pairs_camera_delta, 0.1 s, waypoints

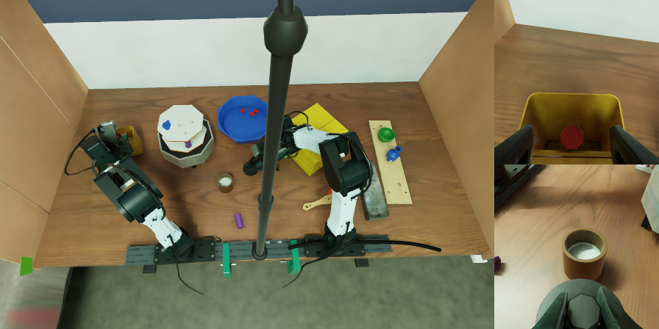R 14 8 996, -83 49 26, -34 -82 45, 19. L -468 -100 1014, -20 -59 78, 98 -19 10, 50. Camera 992, 0 -47 -88

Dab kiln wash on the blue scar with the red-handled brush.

R: position x=+0 y=+0 z=+0 rotation rx=+0.0 ry=+0.7 rz=+0.2 grip=-19 | L: position x=-3 y=-3 z=+3 rotation rx=+0.6 ry=-0.3 rz=-0.1 grip=-1
